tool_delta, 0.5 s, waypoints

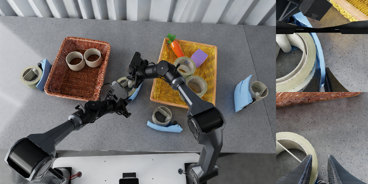R -4 802 437, -65 72 24, 35 0 94, 21. L -12 825 319, 58 66 48, 65 -2 -76, 5. Camera 868, 4 92 40, 100 -4 0

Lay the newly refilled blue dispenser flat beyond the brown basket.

R502503463500499501499 L500500501500500500495
